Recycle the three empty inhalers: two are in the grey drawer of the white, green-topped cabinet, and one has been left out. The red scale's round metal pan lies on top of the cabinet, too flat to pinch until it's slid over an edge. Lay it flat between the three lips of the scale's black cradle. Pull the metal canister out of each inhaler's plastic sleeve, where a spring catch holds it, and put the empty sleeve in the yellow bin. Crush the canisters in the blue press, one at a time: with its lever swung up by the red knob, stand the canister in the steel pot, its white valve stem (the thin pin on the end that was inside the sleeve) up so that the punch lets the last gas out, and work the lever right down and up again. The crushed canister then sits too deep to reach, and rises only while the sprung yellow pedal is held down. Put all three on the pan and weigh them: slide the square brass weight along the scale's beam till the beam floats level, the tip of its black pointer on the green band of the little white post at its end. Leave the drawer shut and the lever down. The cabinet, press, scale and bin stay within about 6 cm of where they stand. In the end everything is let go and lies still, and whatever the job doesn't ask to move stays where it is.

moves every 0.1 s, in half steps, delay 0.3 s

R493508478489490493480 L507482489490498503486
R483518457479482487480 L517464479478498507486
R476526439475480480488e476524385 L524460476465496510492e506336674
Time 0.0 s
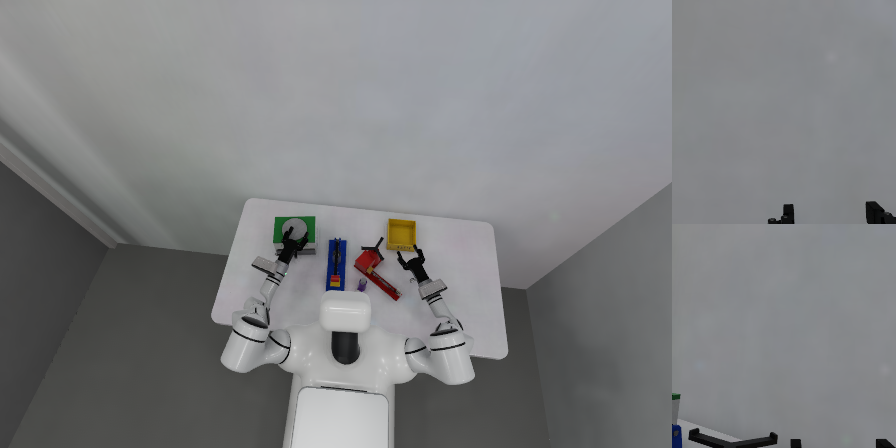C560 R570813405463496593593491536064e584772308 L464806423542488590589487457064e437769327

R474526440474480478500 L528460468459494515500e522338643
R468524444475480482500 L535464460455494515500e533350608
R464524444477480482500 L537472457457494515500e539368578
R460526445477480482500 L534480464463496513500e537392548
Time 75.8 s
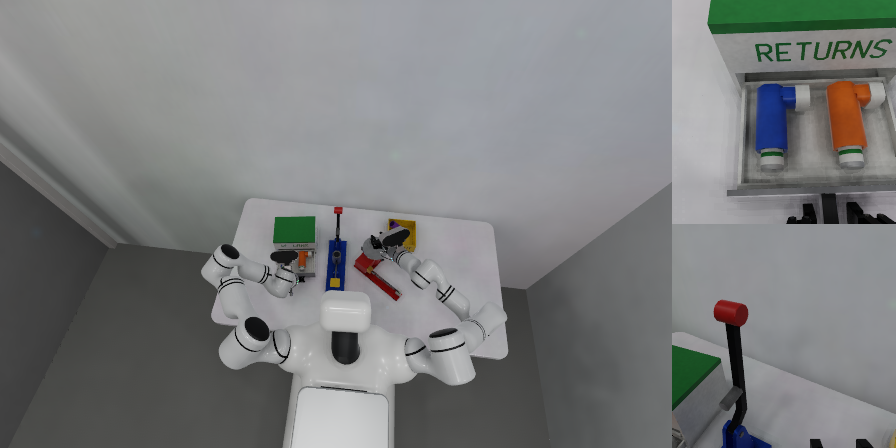C560 R539800412469561573592500539031e605756316 L458842385500593538600500502032e421727353

hold
L500476494
L499458490
L500452496
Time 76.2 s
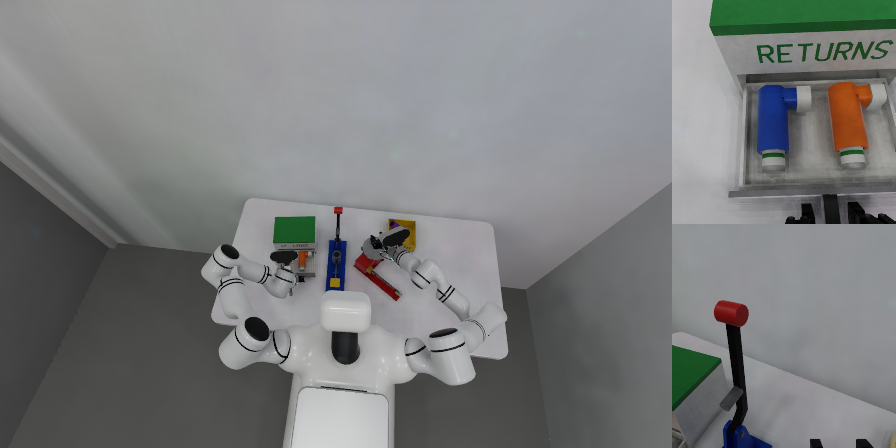C560 R539800412469561573592500539031e605756316 L458842385500593538600500501033e420726353

L498470502
L500476504500500500505
L500474502498500500505
L502474504
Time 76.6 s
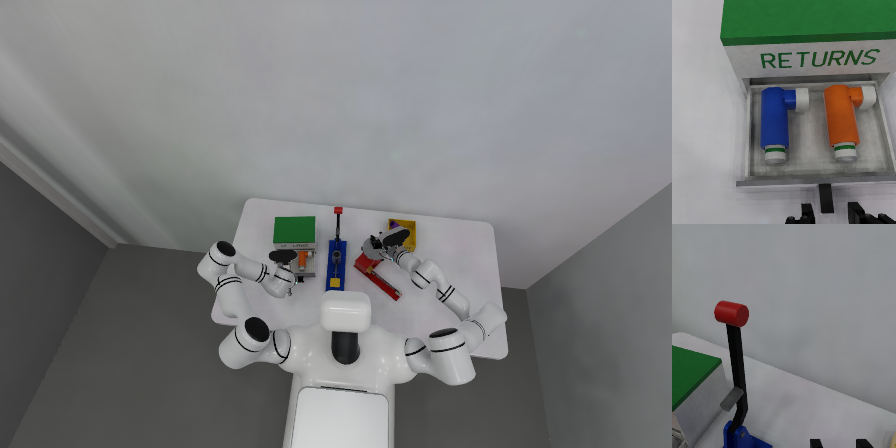C560 R539800412469560573592500539031e605756316 L458836382500593537600500501033e419722353

L502478504498500498500
L502482504
L502482506
L502482502
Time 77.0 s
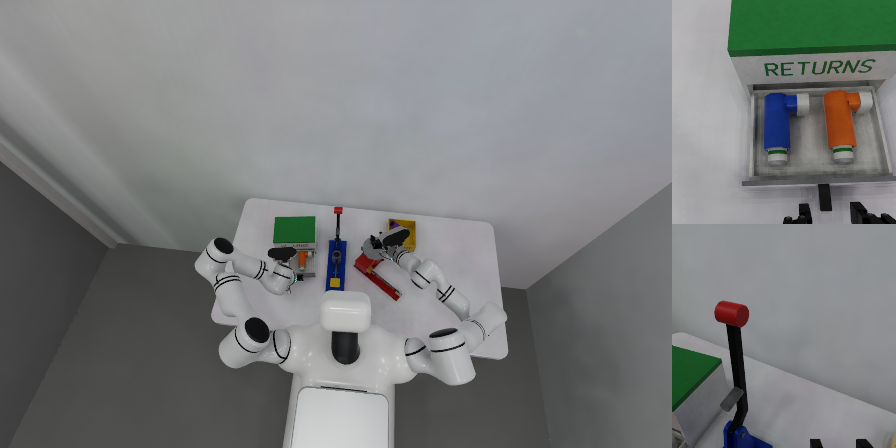C560 R539799412469560573592500539031e605756316 L457831382499593536600500501037e419717354

L502482502500500500500
L500486504
L502492506
L502496504
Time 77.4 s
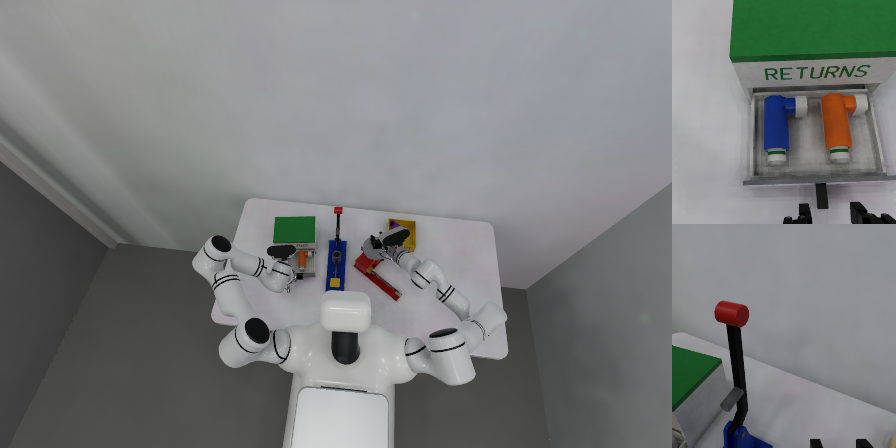C560 R539799412469560573592500539031e605756316 L457828382500594534600500502037e418714354

L502498502
L502498502
L502498502
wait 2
R479500491491498511514 L509508521484502499500
R461502481482494523514 L521516543470502500500
R454498479480492527509 L530512564470494498500
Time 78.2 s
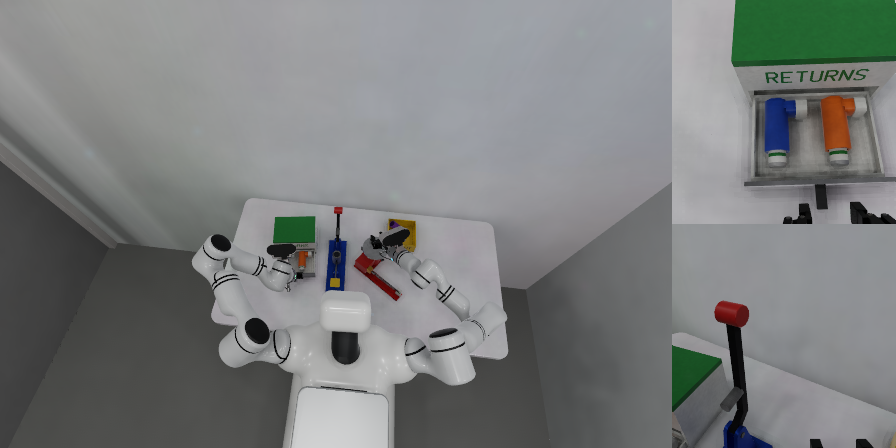C560 R539799412469560573592500539031e605755316 L458827382500594535600500502037e419713354

R458500479478494526500 L536518554466494496500
R456500479478494526500 L531536540470492496500
R456500479478492526500 L524554524474492498500
R456502477478492526500 L512558499482496499500
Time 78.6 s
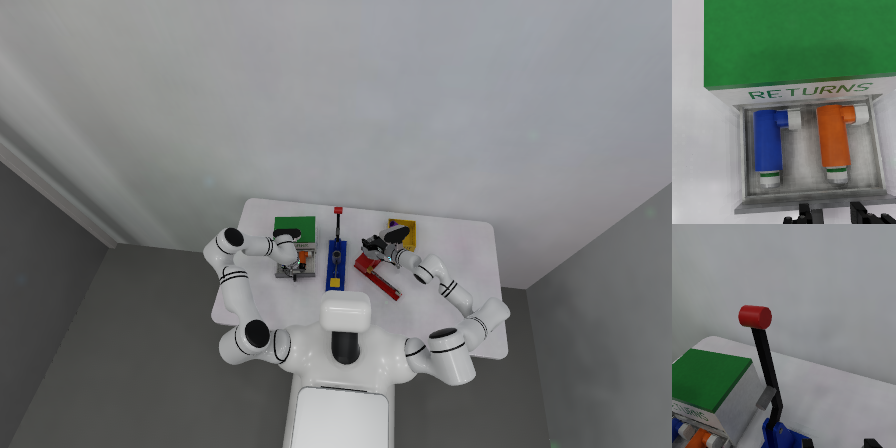C560 R530800408456563564589521541045e607752319 L460830391499599515600501498037e428711358

R456500479478494526500e489506509 L511552489492496499500
R454502477476494528500e480518505 L503542490
R450502475474494530500 L502534494
R452502475474494528500 L502520496500500500472
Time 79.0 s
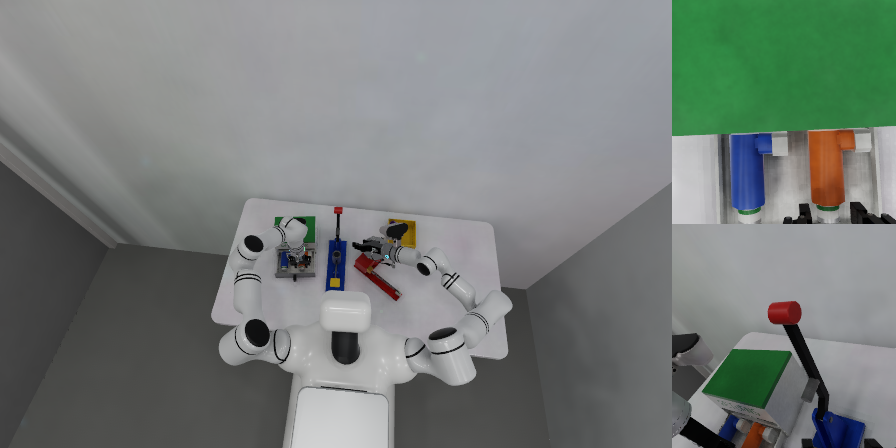C560 R521800404440562550580543541045e607749322 L464838397500600501600500501037e438725359

R450500475476494528500 L502510498500500500472
R450500473476492528500 L500504500500500500483
R450502473474492528500 L500504498500500500489
R448500473474494528500 L500504498500500500489
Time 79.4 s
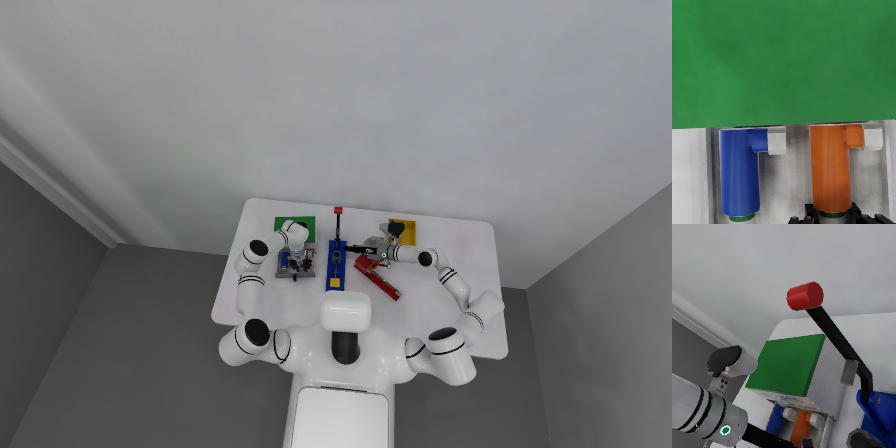C560 R511800399426556537567565536045e602752324 L464843396500600500600500501024e441730358

R448500471476492528500 L500504498500500500489
R467500482485496517500 L499474490
R488500495494500506500 L501446482
L499428488502502498490
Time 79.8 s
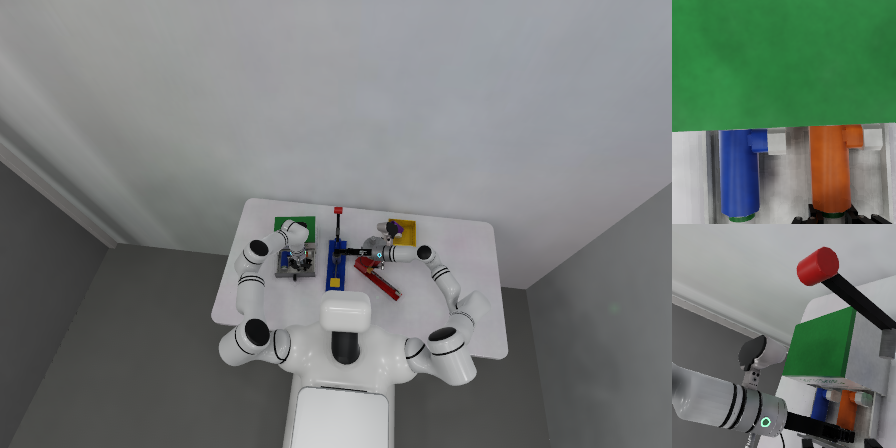C560 R501800394414546523551582527045e595757325 L464844396500600501600500501021e440729358

L501428488506502496490
L503430488506502496490
L522436503511508487490
L539440515516510477490
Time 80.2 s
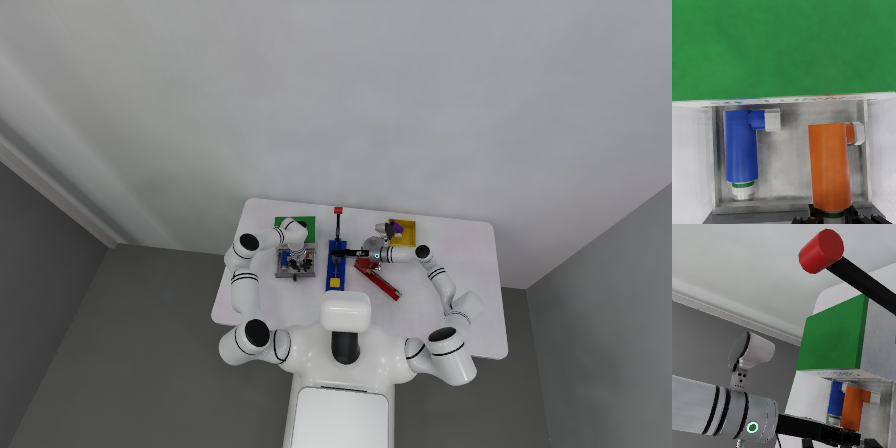C560 R499800393412542521546585524045e592758326 L466834391502600500600498501021e434720359

L529460514513506481490
L526470496513506481490
L545468479516510475490
L531478484511506483490
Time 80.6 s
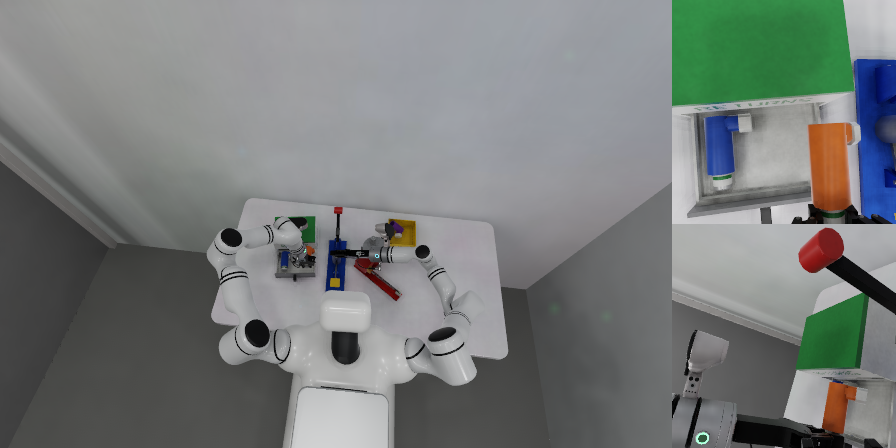C560 R499800393412542521546585524045e592758326 L472821391513599507599488495021e426710357

L524480498511506485490
L532476500513506483490
L532476496511506483490
L516486499507504489490e479504489
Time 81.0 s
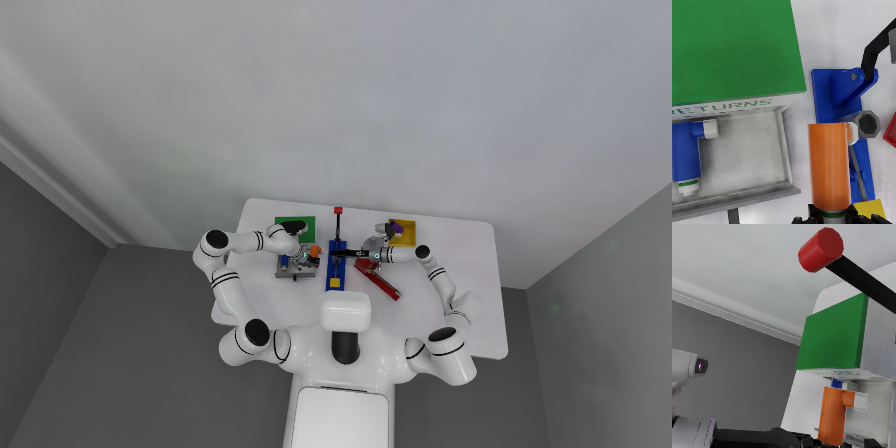C560 R499800393412542521546585524045e592758326 L480816388528595515596474487021e418706353

L512490499505502492490
L514490499505504490490
L518488499505504490490
L512490499505500492490
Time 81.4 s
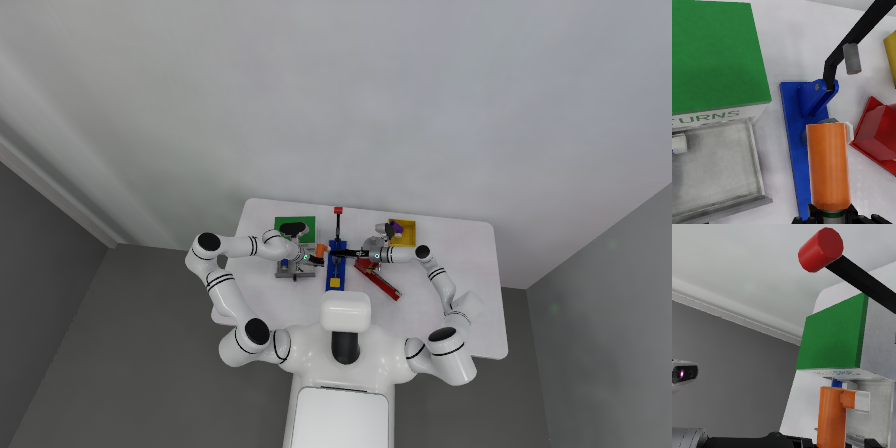C560 R499800393412542521546585524045e592758326 L484812388536591520593467483021e415706351

L512490499506502494490
L510492497504504494490
L512494497504502494490
L510492499504500494490
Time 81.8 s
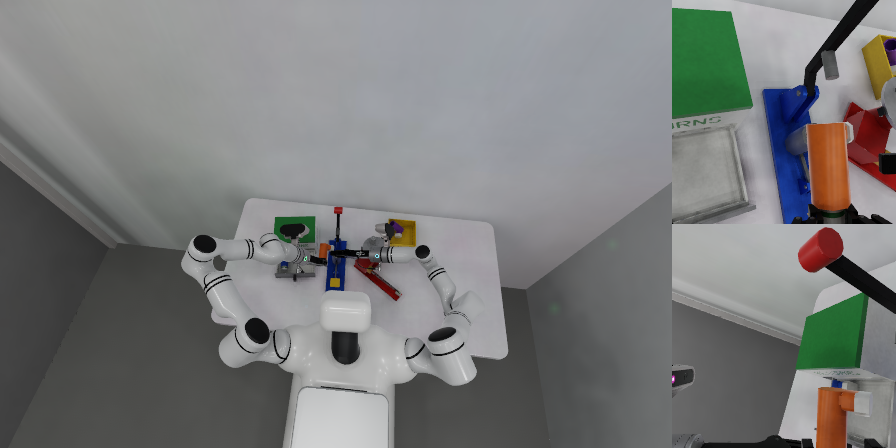C560 R499800393412542521546585524045e592758326 L488810387543587522590461479021e412706350

L506496500
hold
hold
hold
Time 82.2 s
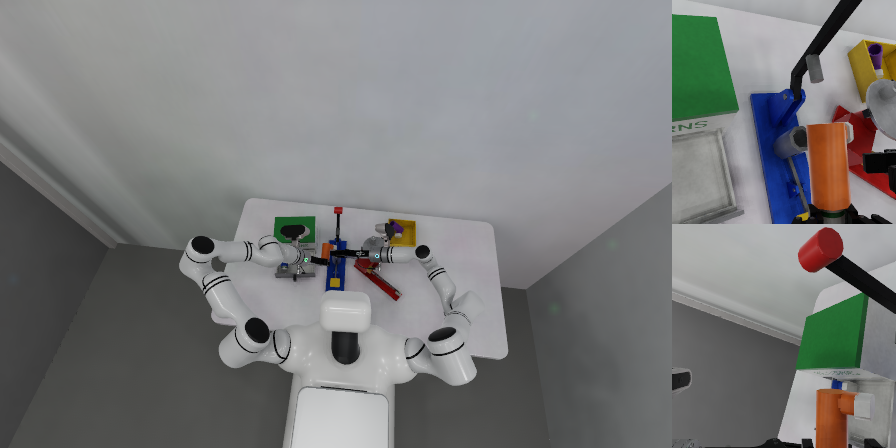C560 R499800393412542521546585524045e592758326 L490809387546586524588459477021e411706349

hold
R478512505494496498500
R457524513488492499500
R449518511492494501500
R454514507
R468510504
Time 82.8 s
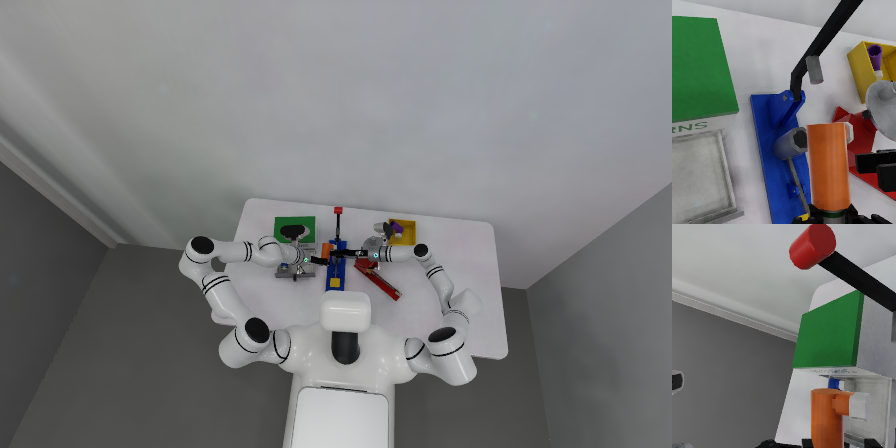C560 R497802394412544518547586521045e589758328 L490808387546585524588459477021e411706349

R476508504
R488504503500500500472
R496500500500500500472
R500498502500500500483
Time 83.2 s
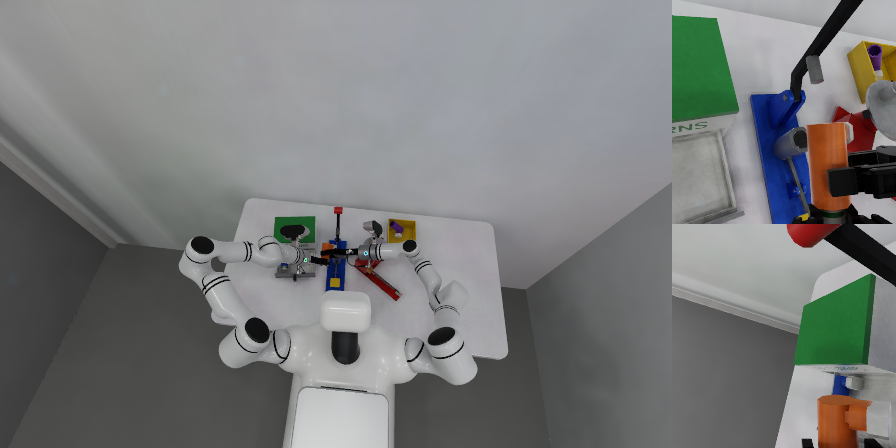C560 R489805395411544516546587520045e582757333 L490809387546585524588459477021e411706349

R500500502500500500487
R500500502500500500487
R500500502502500500487
R501498508 L500502494
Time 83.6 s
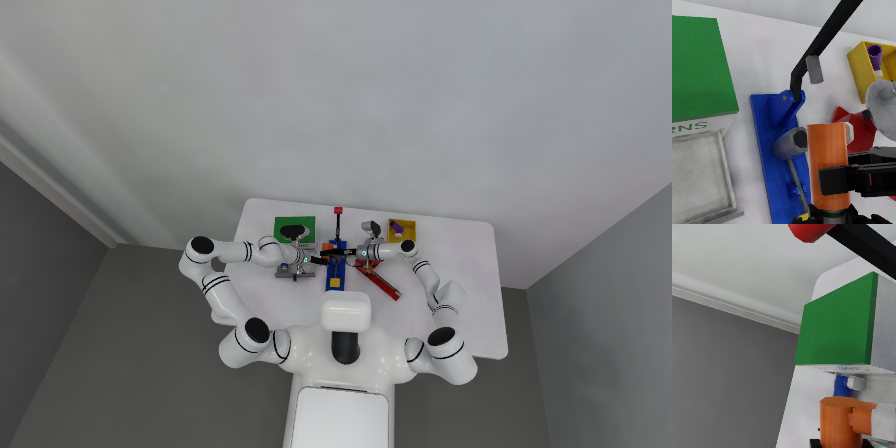C560 R488805395411543515546587520032e580757334 L490809387547585524588459477021e411706349

R501496512 L499502488
R503490540 L498508466
R507482570 L496514446
R508484566500506498490 L498516448496506500490
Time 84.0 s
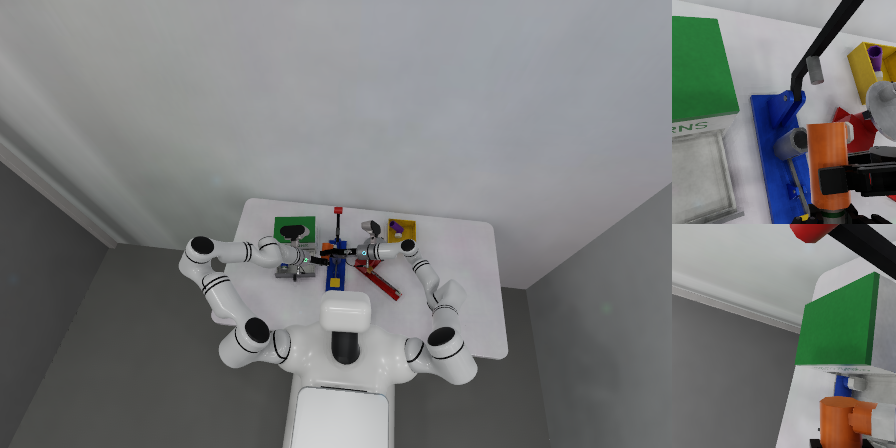C560 R488805395411543515546587520032e579756335 L490809387546585524588459477021e411707349

R527488512501504488490 L499502490
R556486500505508480490 L500498504
R570494503508510477490 L498498506
R571496517508510475490 L498500504
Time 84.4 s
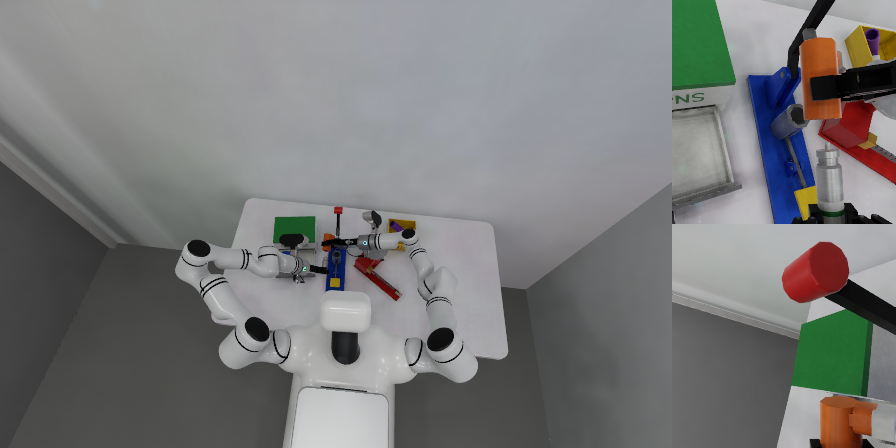C560 R489802404413546516549585518032e576750341 L490811379547585522588458476021e409708347

R570494523508508473490 L498500504
R562494528506508478490
R554496534507508480490
R551498547506508478490
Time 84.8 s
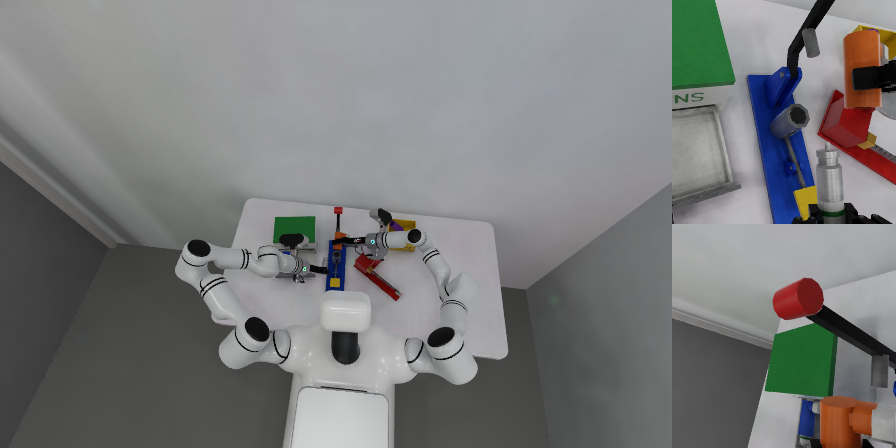C560 R502801406422558524562576517032e588749338 L489811379547585523588458476021e409708347

R552496553506508476490
R548500557505508478490 L511498509509500507490
R546502559505508478490 L521498519517500513490
R544504559505508478490 L537498516519506513490
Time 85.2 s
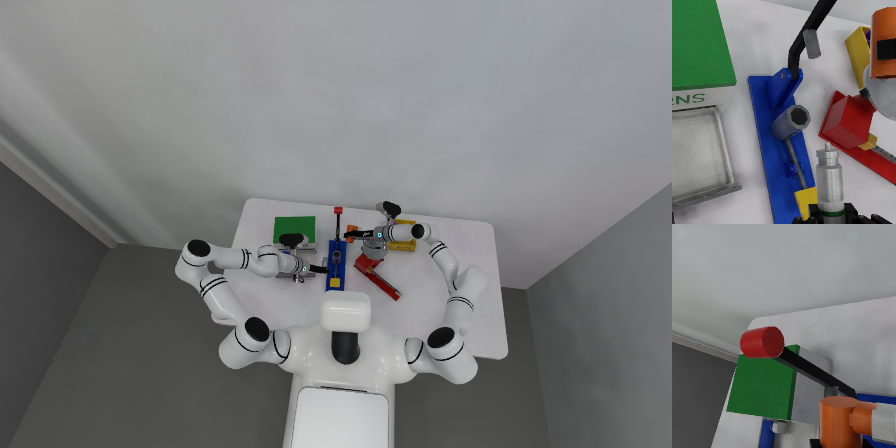C560 R513801414434568531574565515032e592742340 L489811380547585523588458476021e409709348

R527502538503504486490 L522502505511506509490
R530508532503504486490 L527500508511506509490
R544518535503506482490 L529498516517504511490
R555518542505506478490 L541496519521506511490
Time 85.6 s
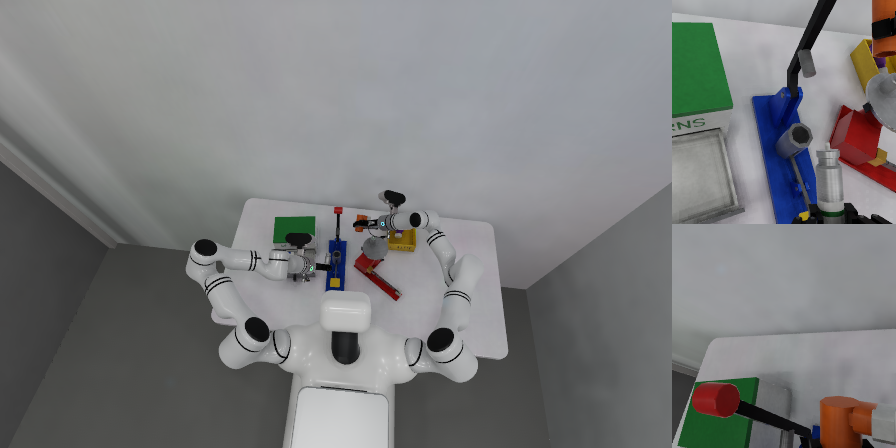C560 R523802426448577537584552512032e587734346 L493810384540586532591469472021e414714351

R532512528501504486490 L529500508513504507490
R533514518501504488490 L531498510512506505490
R551524515503506482490 L534496522518506505490
R567530517505508478490 L542496525520506505490
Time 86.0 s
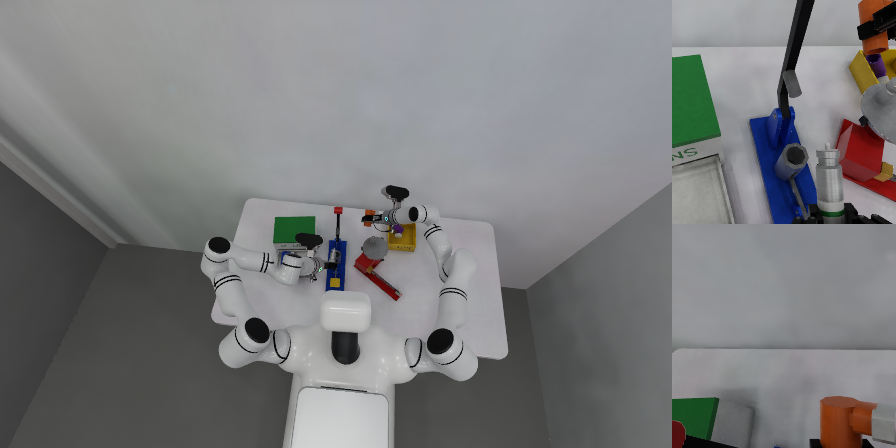C560 R532805433458581540590542509032e584732348 L497810388534585541592478468021e420718354

R543518511503504486490 L527502512512504505490
R544518503501506488490 L529500512514506501490
R560526500503506484490 L534498522520506499490
R572530499505506480490 L540500525522506497490
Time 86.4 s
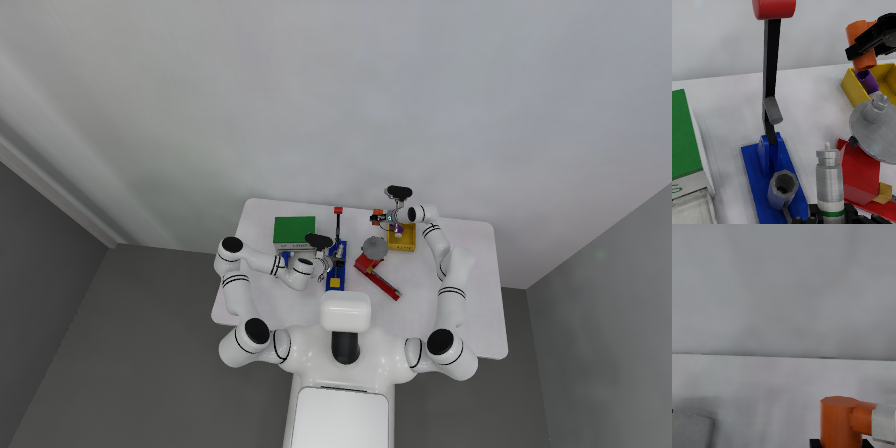C560 R542810436470585544595530506032e583731348 L504809392532580550592486463021e427723357

R546520499503504486490 L525504512512504497490
R544518495501504488490 L523502512512504495490e512520497
R557524490503506486490 L530500522517504491490e510530493
R573530487503506482490 L538498522519506489490
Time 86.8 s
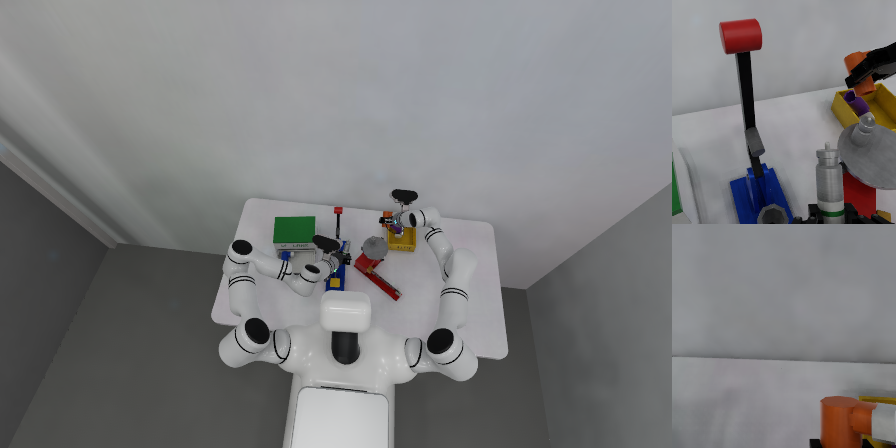C560 R553815436482587546598519502032e586732347 L510808397536572559590490458021e432729357

R547520491501504486490 L525502508510504493490
R543522491501504488490 L523502510509502491490
R551532487503504486490 L529500518515502487490
R563540482503506484490 L531504516515504485490
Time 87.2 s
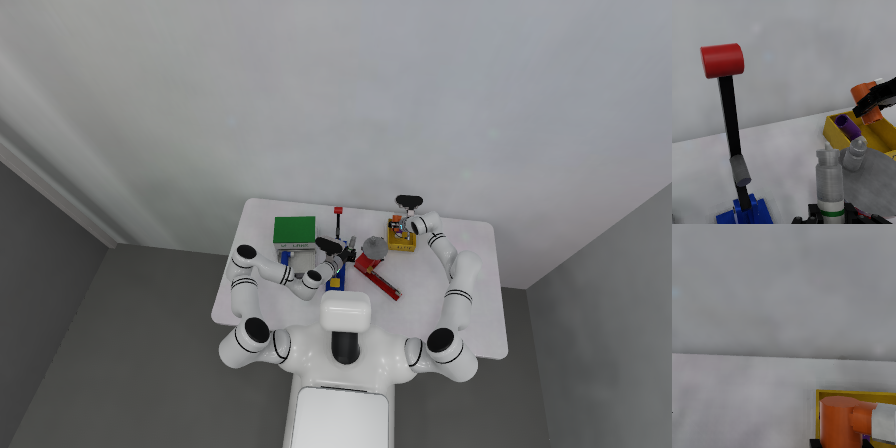C560 R563819434492587548599511498032e589733345 L515808402541563565588490454021e433734356

R537524489501502490490 L520504507509502489490
R516530495 L517502507509502489490
R506538500 L521500511511502487490
R506544494 L519504511509502489490
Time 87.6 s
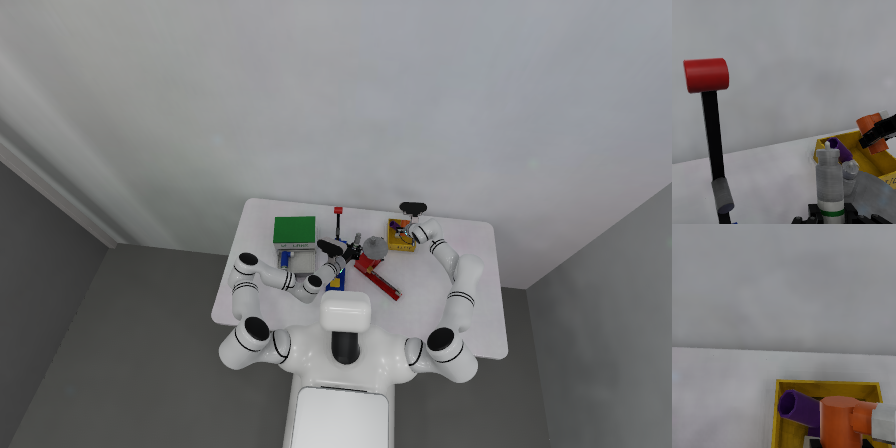C560 R573825432501587550600502494032e592735343 L520807406547553570587487452021e433741352

R502536496 L518502507507502489490
R502528496500502498490 L514500505505500492490
R500522498 L508502501
R500518498 L506500498
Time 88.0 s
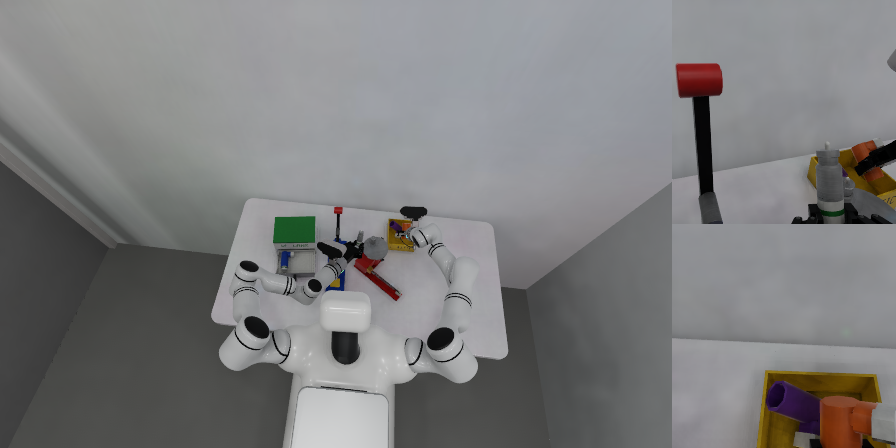C560 R575831432502586550600501495032e590739343 L524807408552543573585484449021e432747349

R500516498
R498516498
R498518498
R498514500
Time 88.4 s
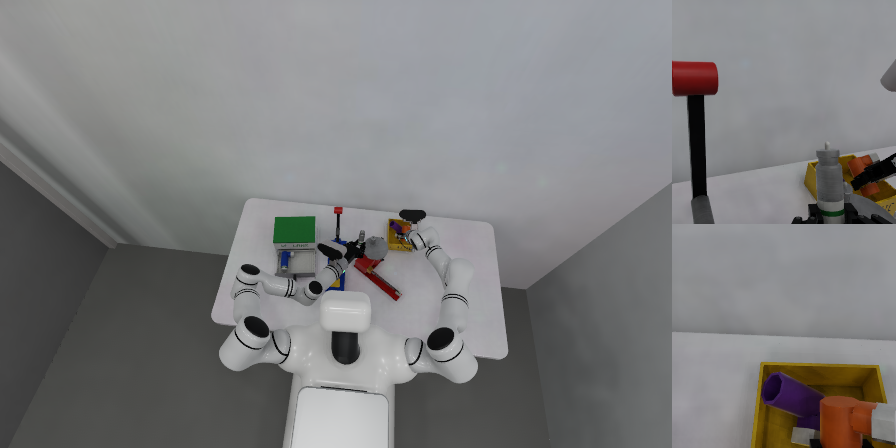C560 R575836431503586550600500494032e587741343 L525807409553541574584483449021e433750348

R498506500
hold
hold
hold
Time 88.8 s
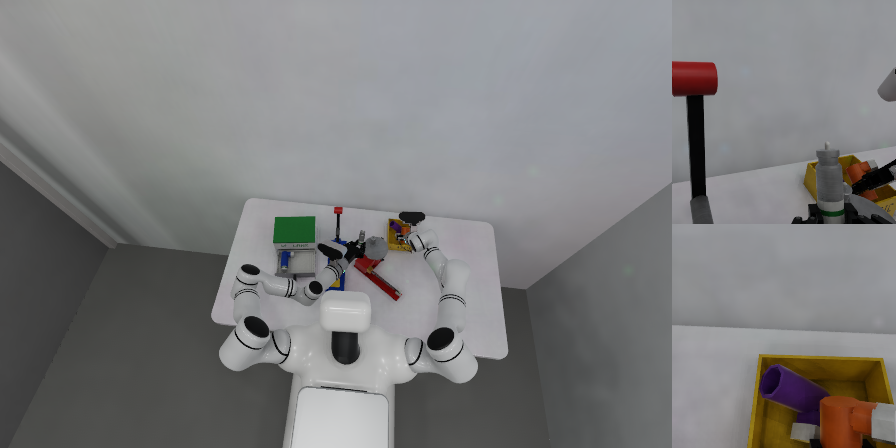C560 R575839431504586550600499494032e585743343 L525807409553541574584483449021e433750348

R498500500500498500514
R498500500500498500510
R500500500500500500506
hold
